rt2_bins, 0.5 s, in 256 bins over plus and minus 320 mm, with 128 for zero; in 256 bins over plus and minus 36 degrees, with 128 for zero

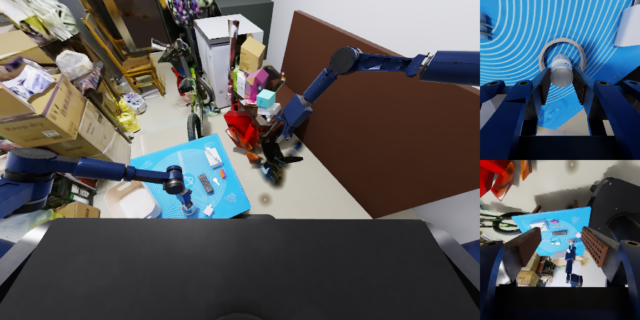R 480 -155 441, -1 39 -92, -96 -25 -10, 58. L 282 307 61, -14 11 -98, -60 -80 0, 30. Base. Camera 22 1 947, 54 0 -84, 0 -100 1

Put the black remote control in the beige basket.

0 128 128 128 128 128 128 56 128 128 128 128 128 128 87 128 128 128
